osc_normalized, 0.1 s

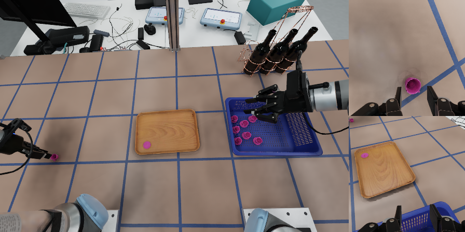R 471 -269 209, 25 69 -68, 94 -34 0, 43. L 348 596 53, -14 -26 -96, -45 -84 29, 39. Camera 225 -13 697, 41 3 -91, -2 -100 -5

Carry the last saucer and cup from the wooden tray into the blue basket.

[-0.001, 0.000, 0.002, 0.000, 0.000, 0.000, 0.00, 0.000, 0.002, 0.003, 0.000, 0.000, 0.000, 0.10]
